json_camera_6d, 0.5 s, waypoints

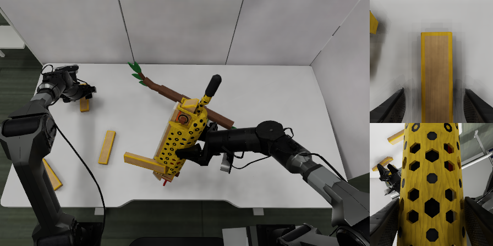R -1 58 647, -91 10 40, -27 60 -75, 62. L -408 -105 965, -7 12 99, 98 -18 9, 57. Camera 856, 2 -43 -90
{"right": {"position": [-0.001, 0.058, 0.647], "rotation": [0.317, 0.791, 0.524, -0.268, 0.604, -0.751], "gripper": 0.062}, "left": {"position": [-0.408, -0.105, 0.965], "rotation": [-0.185, -0.977, 0.105, 0.980, -0.176, 0.091], "gripper": 0.057}}

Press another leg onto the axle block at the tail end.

{"right": {"position": [-0.001, 0.058, 0.647], "rotation": [0.317, 0.791, 0.524, -0.268, 0.604, -0.751], "gripper": 0.021}, "left": {"position": [-0.410, -0.108, 0.973], "rotation": [-0.183, -0.979, 0.087, 0.980, -0.175, 0.092], "gripper": 0.000}}
